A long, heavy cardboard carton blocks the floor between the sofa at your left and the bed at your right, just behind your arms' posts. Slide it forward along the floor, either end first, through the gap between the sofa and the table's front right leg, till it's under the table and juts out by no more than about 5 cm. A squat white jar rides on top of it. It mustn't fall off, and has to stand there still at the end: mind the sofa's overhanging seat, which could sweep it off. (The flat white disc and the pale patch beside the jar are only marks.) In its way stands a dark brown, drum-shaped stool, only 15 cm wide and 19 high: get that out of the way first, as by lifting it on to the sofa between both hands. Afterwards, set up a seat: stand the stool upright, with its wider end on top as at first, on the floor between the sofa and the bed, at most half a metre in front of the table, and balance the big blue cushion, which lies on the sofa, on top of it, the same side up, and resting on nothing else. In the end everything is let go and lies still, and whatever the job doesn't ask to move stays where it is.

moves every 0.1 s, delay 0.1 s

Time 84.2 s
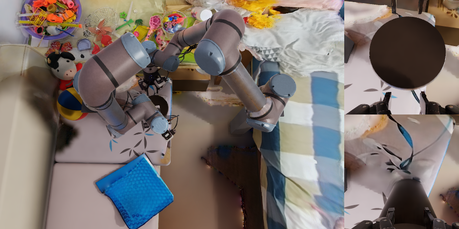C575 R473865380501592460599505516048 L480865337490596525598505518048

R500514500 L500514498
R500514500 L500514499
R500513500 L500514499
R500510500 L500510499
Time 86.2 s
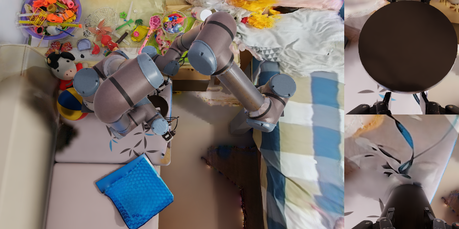C575 R473875379501592460599505516048 L480875338490596525598505518048

R502502495 L499501504
R501502496 L499501503
R501501496 L499501504
R501501496 L499501504
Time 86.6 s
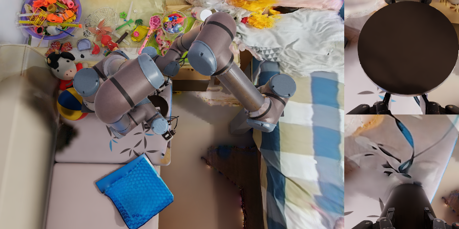C575 R473875379501592460599506516048 L480875339490596525598505518048

R502501495 L499500504
R502501495 L499500504
R502501496 L500500503
R501500496 L500500502
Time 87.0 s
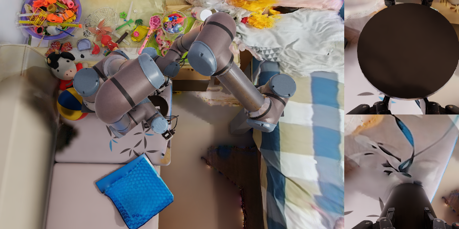C575 R473876378501592460599506516048 L480875340490596525598505518048

R501500497 L500500502
R501500497 L499500502
R501500497 L499500502
R501500497 L499500502
R501500498 L499500502
R501500498 L499500503
R501500498 L499500503
R516488496499497499500 L517488502501497500500
R531476494499494499500 L535477502501494500500
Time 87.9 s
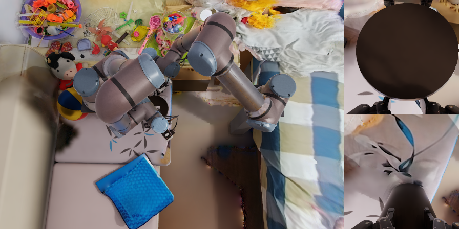C575 R473876378501592460599506516048 L480875339490597524598505518048

R535476492499494499500 L540477501501494500500
R535480492500495500500 L538481500501495501500
R531487491500497500500 L532487499501496501500
R527493491 L527493498
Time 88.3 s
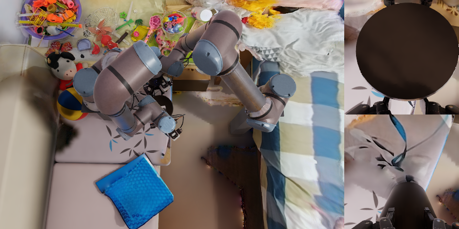C575 R480871376503592460598505520048 L488871338490597524597505522048

R525496490499498500500 L525496498
R524497490 L523498498
R524498490 L523499498501498500500
R523498491499498499500 L521499498
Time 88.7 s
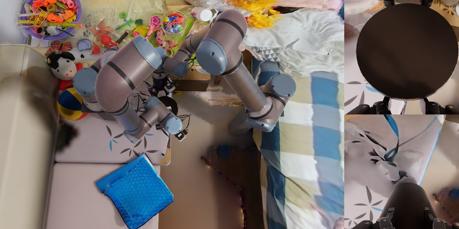C575 R486870374504592460598505521048 L495869337489597523597505524048

R523498491 L521500498
R523499491 L521500498
R523499490500498500500 L521500497
R523499490 L521501497502499501500
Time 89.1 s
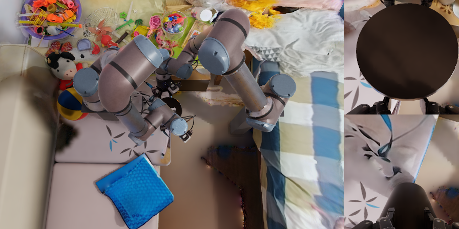C575 R491870373504592460597505522048 L501869335489597523597505525048

R523499490 L522501497
R523499490 L522501497502498501500
R523499490499498500500 L522501497
R523499491 L521501498
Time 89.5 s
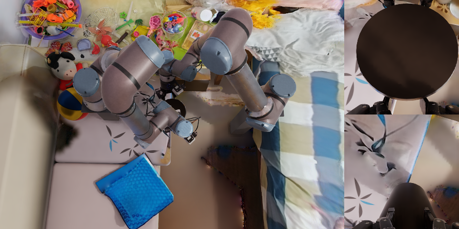C575 R496870371505592461597505524048 L506869333489597523596505526048

R523499490 L521501497
R523500490 L521501497501499501500
R523500490500499499500 L521501497
R523500490 L521501497501498501500
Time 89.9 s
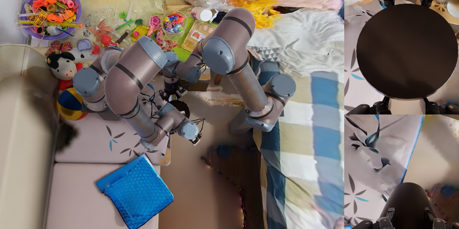C575 R502870369505592460597506525048 L512869331488597523596505527048

R523500490500498499500 L521502497
R523500490 L522502497
R523500490 L522502497
R523500490 L521502497501498500500
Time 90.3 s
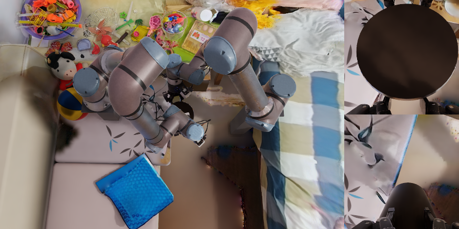C575 R507870367506592461596505526048 L517869329488597523596505528048

R522503489499498500500 L520504496
R521505489 L519507496
R520508489 L519509496
R520509488 L518511496501498501500
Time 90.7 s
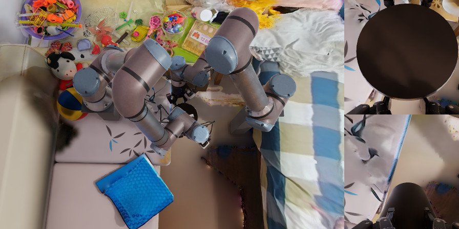C575 R512870364506592461596505527048 L523870327488597523596505529048

R520510488499498500500 L519511495
R520511488 L519511495
R520511487 L519512495501498501500
R519511488499498499500 L518511495
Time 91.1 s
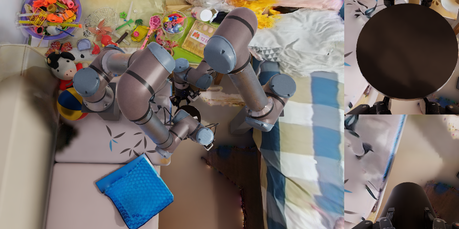C575 R516873362506592461596505528048 L527872325487597523595505530048

R518513489 L517513497
R517515491 L515515498501498500500
R517517492500498499500 L514517499
R516518492 L514519499
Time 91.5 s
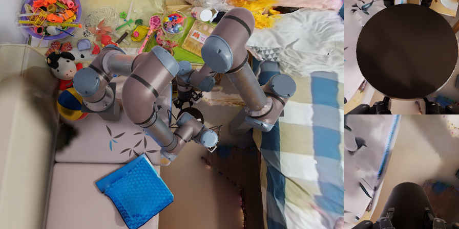C575 R520876360507592461595505529048 L532875323487597523595505532048

R516519492 L514520500501498500500
R516519492499498500500 L514520500
R516519493 L514521500
R516519493 L513520500
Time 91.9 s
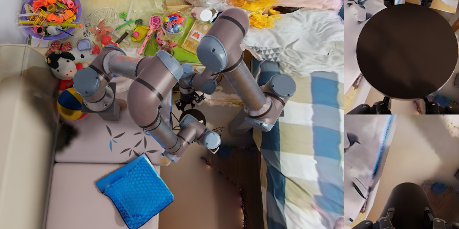C575 R523880359508592461595505531048 L535880322487597522594505533048

R516519493 L513520500501498501500
R516519493499499499500 L513520500
R516519493 L513520501
R515520493499498499500 L512521501
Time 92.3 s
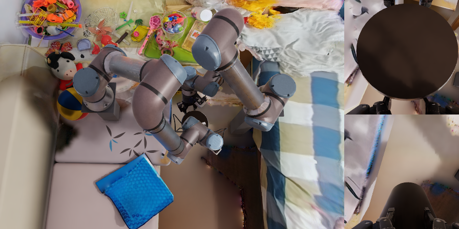C575 R526885357508592461595506532048 L539884321487597522594505534048

R515520493 L512521501
R515520493 L512521501501498501500
R516520493 L512521501
R515519493 L512521501
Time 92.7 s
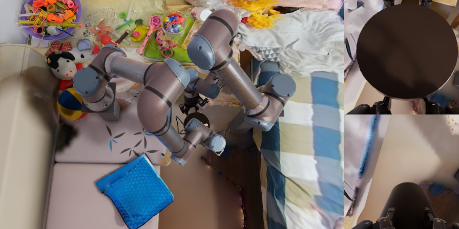C575 R529889356508592461594505533048 L542889320486597522594505535048

R515519493500499499500 L512521501
R515520493 L512521501
R515520493500498499500 L512521501501498500500
R516520493 L512521501
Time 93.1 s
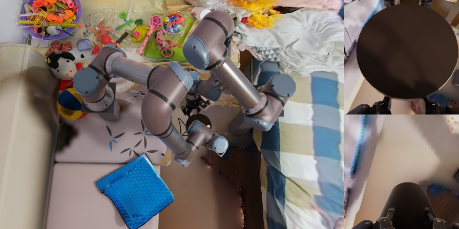C575 R532894355509592461594505533048 L546894319486597522593505536048

R516520493 L513521501
R516520493 L513521501
R516520493499499500500 L513521501501498501500
R516519493 L512521502
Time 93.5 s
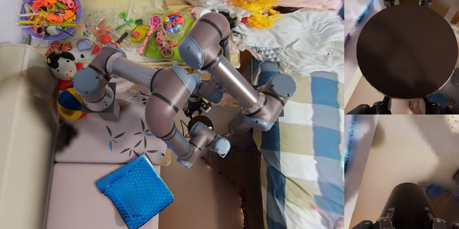C575 R535899354509592462594505535048 L549898318486597522593505537048

R516519494499498500500 L512521502
R516519493 L512521502
R516520493 L512521502
R516520493 L512521501501498501500
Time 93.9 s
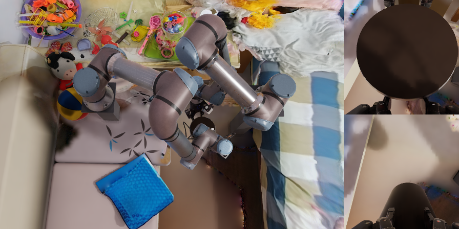C575 R538904353509592462593506536048 L552903317486597522592505538048

R516520493 L512522501
R515520493499499499500 L511522502
R515520493 L511522502
R515519494499498499500 L511521502
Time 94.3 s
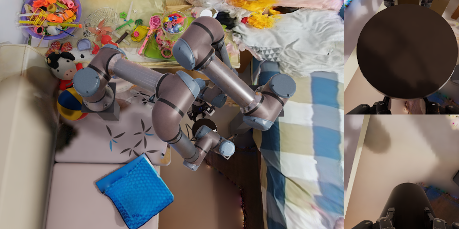C575 R541908352509592462593506537048 L556908316485597522592505539048

R515520494 L511521502501498501500
R515520494 L511521502
R515520493 L511522502
R515520493 L511522502
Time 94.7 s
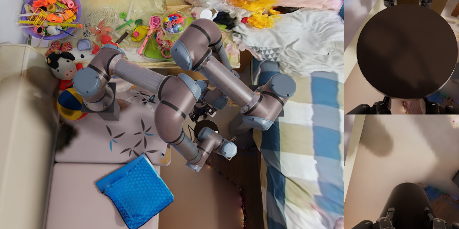C575 R544913351510592462592506538048 L559913316485597521592505540048

R515520493499499499500 L511522502
R516520493 L511522502501498501500
R516520493499498499500 L511522502
R515519493 L511521503
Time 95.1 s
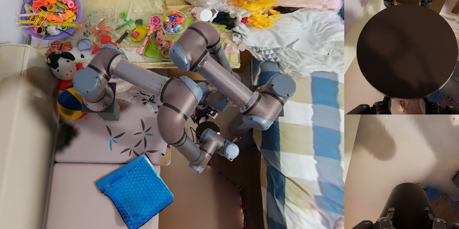C575 R547918350510592462592505538048 L563917315485597521591505540048

R515520494 L510522503
R514520494 L510522503501498501500
R514521494499498499500 L509523503
R514521494 L509523503
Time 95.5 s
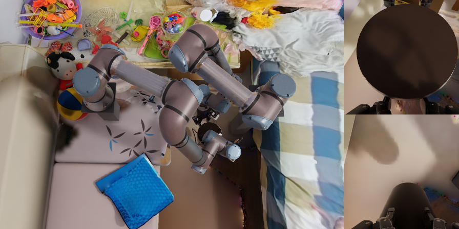C575 R550923349511592462592505539048 L566922314485597521591505541048

R514521493 L509523503
R514521493 L509524503501498501500
R514522493499498499500 L509524503
R513521494 L508523503
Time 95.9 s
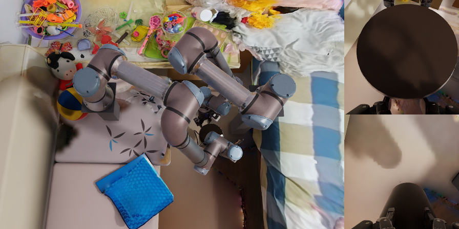C575 R552928348512592462591505541048 L569927313485597521590505542048

R511521494 L506524504
R508522495 L503524505501498501500
R506523496499498499500 L501526506
R504524496 L500526506
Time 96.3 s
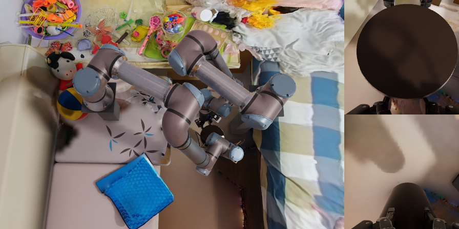C575 R554933347512592462591505542048 L571932312484597520590505543048

R504525496 L499527506501497501500
R504525496499498499500 L499527506
R504525496 L499527506
R503524496499498499500 L499526506
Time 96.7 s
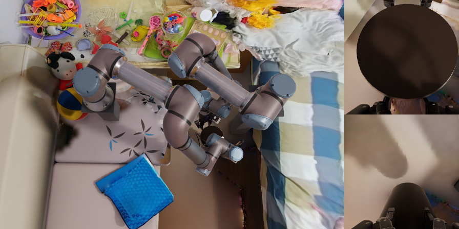C575 R554939347512592462590505543048 L572938313484597520589505545048

R503524496 L498526506
R503524496 L497526506
R504524496 L497526506
R504524496 L497527506
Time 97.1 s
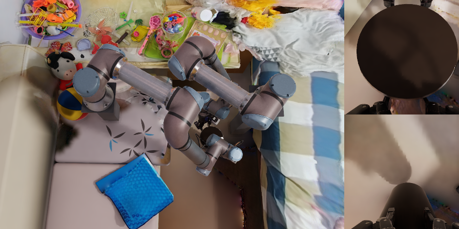C575 R554945347513592463590505544048 L572944313484597520589505546048

R504524496 L497527506
R504524496 L497527506501499501500
R504519496 L497522506
R504518496 L497521506
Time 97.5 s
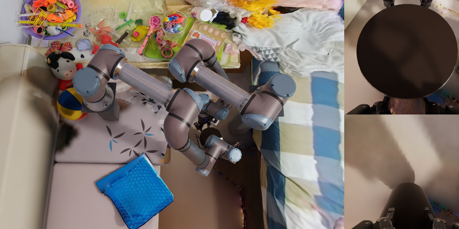C575 R554950347513592463590505544048 L572950313484597520589505546048

R504518496 L497520506
R504518496 L497520506
R504517496 L497519506
R504516496 L497518506
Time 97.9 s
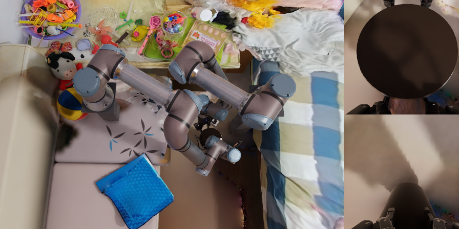C575 R554955347513592463590505544048 L572954313484597520589505546048

R504514496 L497516506
R504512496 L496515507
R504511496 L496514507
R504511496 L496513507
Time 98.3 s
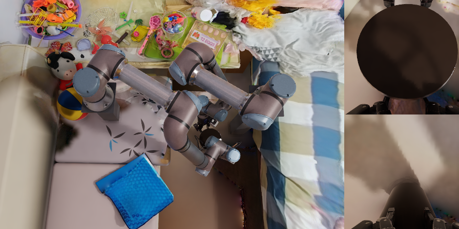C575 R554958347513592463590505544048 L572958313484597520589505546048

R504510496 L497512506
R504509496 L497512506
R504508496 L497511506
R504507496 L497510506
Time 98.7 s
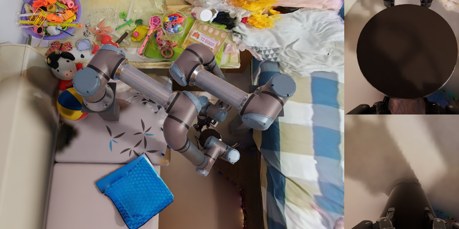C575 R554961347513592463590505544048 L572960313484597520589505546048

R504506496 L497509507
R504506496 L497508507
R504506496 L496508507
R504505496 L496507507
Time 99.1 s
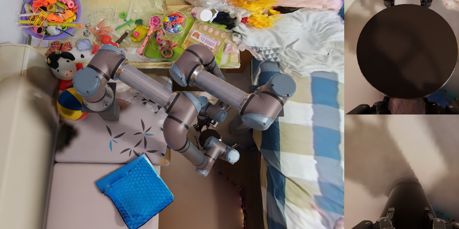C575 R554962347513592463590505544048 L572962313484597520589505546048

R504505496 L497507506
R504504496 L497507506
R505504496 L497507506
R504504496 L497507506
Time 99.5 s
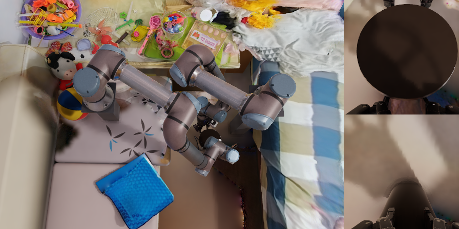C575 R554963347513592463590505544048 L572963313484597520589505546048

R504504496 L497507506
R504504496 L496507507
R504504496 L496506507
R504504496 L496506507
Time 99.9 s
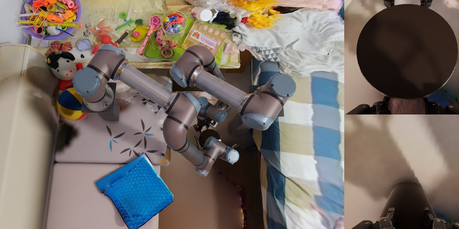C575 R554964347513592463590505544048 L572964313484597520589505546048

R504504496 L497506506
R505504496 L497506506
R505503496 L497505506
R504502496 L497505506
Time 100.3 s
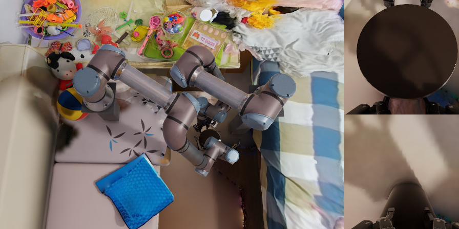C575 R554965347513592463590505544048 L572965313484597520589505546048

R504501496 L496504506
R504501496 L496503506
R504500496 L496503506
R504500496 L496503506
R504500496 L496503506
R504500496 L497503506
R504501496 L497504506
R504502496 L497505506
R502502500 L498505503
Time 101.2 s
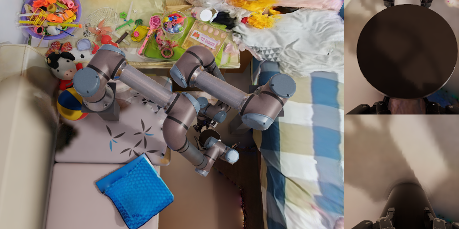C575 R554966347513592463590505544048 L572965313484597520589505546048

R500502503 L500504499
R498502507 L502504496
R496501511 L504503492
R495482511 L501479491500501500500
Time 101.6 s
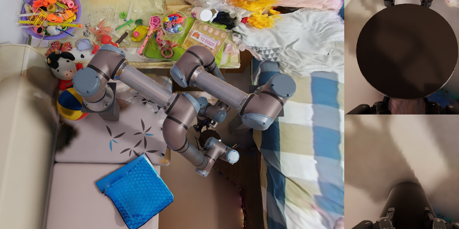C575 R555966347514591462590505544048 L572966313483596520588506547048

R494463510501501500500 L499454491500503500500
R489448502501508500540 L485434489499509500539
R484439495501515500540 L475420486498514499539
R474437487502521499540 L461418483497519499539
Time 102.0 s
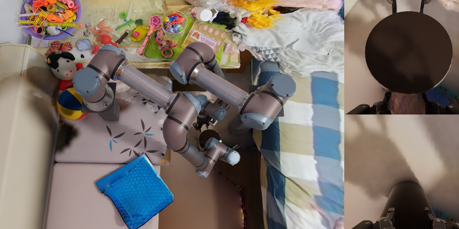C575 R553959349513591462590505542048 L571958311483596521590506544048

R477452488501518499540 L466437486497516499539
R472453484502520499527 L460438485497517499524
R469454481502521499512 L456438484497518499509
R464450478502524499500 L450432482497520500500
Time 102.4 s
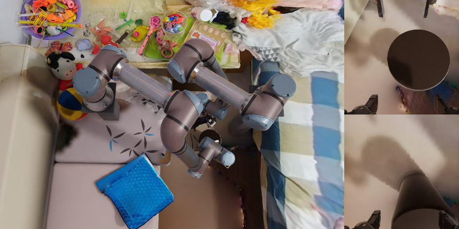C575 R548947346508592461596503527088 L562942308487597521595506531087

R460446475502526499500 L445427480497521500500
R469458481501520499500 L457443485497517500500
R468457480501521499500 L455442484497517499500
R466455479501521499500 L454440484497518499500
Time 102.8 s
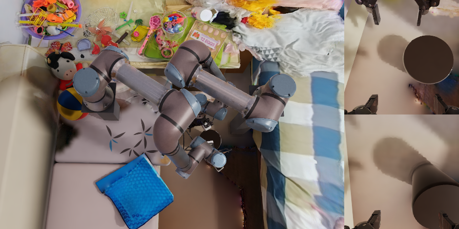C575 R539935340501592462600502508087 L550926304490597521599507515087

R463451477501524499500 L449434482497520499500
R459446475502526499500 L445428480496522499500
R468458480501520499500 L457443484497517499500
R467456480501521499500 L455442484497518500500
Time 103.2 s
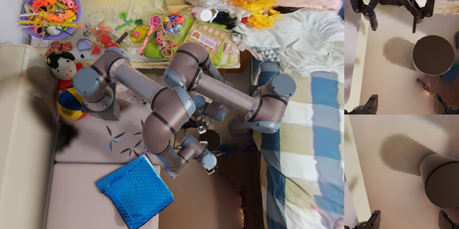C575 R531924335495593463599501489087 L539911300494598520600507500087

R466455479501522499500 L453440483497518500500
R463450477502524499500 L448434481497520500500
R460446475502526499500 L444429480496522499500
R469458480502520500500 L456444484497517499500
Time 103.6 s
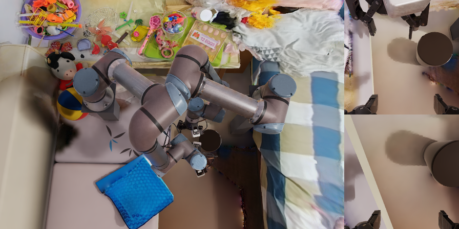C575 R523913330490593465596500471087 L527897296497598518599506484087

R468457480502521500500 L455443484497517499500
R467455479501522499500 L453441484497518500500
R463450477502524499500 L448434482497520500500
R460446476502526499500 L444429480496522500500
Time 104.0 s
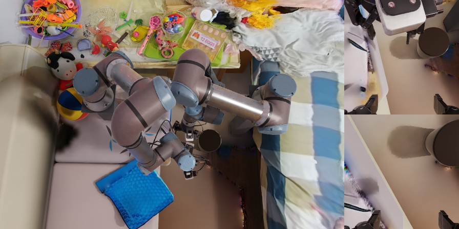C575 R515903325484594469589500454087 L516883292500599516595505469087

R469458481501521499500 L456444485497517500500
R467456480501521499500 L454443485497517500500
R466455480501522499500 L453441484497518499500
R462450477502524499500 L448435482497520499500
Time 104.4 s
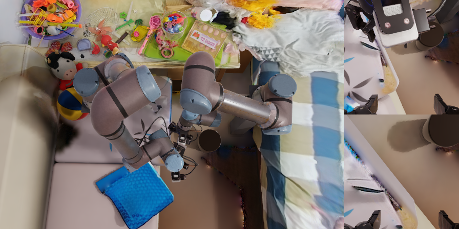C575 R507892320480594474578499438087 L504868288502599513589504455087

R459446476502526499500 L443430481497522499500
R468457481502521499500 L455445485497517500500
R467456480502521499500 L454444485497517500500
R477468486501515500500 L467460490498512500500
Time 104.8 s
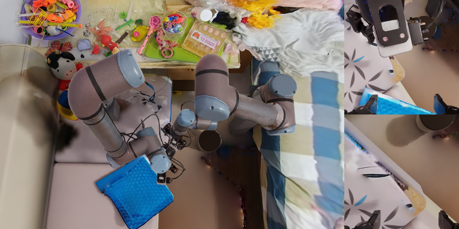C575 R498880314477595479564499424087 L492852284505599510580502441087

R483477491501511500500 L477472493498509500500
R490486495500506500500 L486483496499505500500
R494492498500503500500 L493491498499503500500
R496495499 L496495498
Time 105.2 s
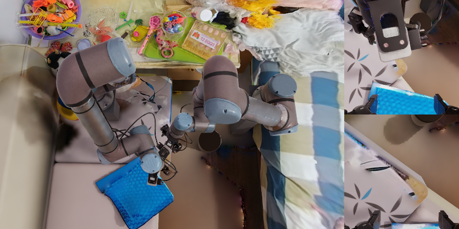C575 R494874311475595482556499417087 L485845282505600508575502434087

R497497500 L498497499
R498498501 L499499499
hold
hold
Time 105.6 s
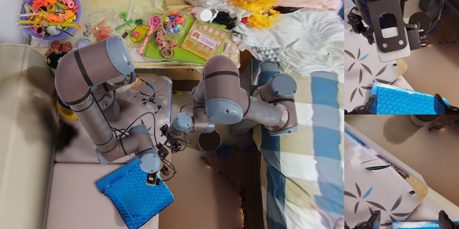C575 R493873311475595482556499417087 L485844282505600508575501433087

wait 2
L497503490
L486512462500501500500
L465527423500503500500
L437545383500504500500
L442541398500504500500
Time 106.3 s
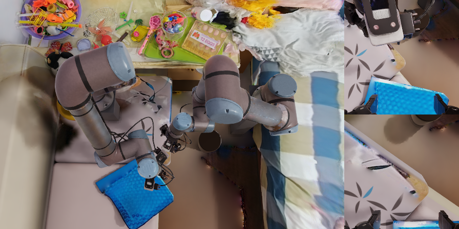C575 R493873312475595483556500417087 L481846274505600508574501433087

L414556380499505500500
L431544412499504500500
L401560398499504500500
L421548425500503500500
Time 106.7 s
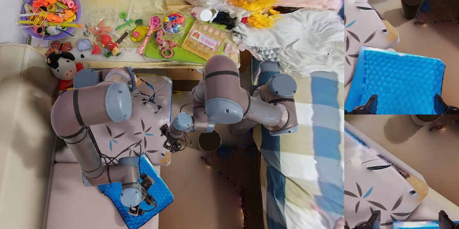C575 R493873312475595483556500417087 L464858247506600507571501430087

L393563416500504500500
L416550440500503500500
L396561438500504500500
L421546456
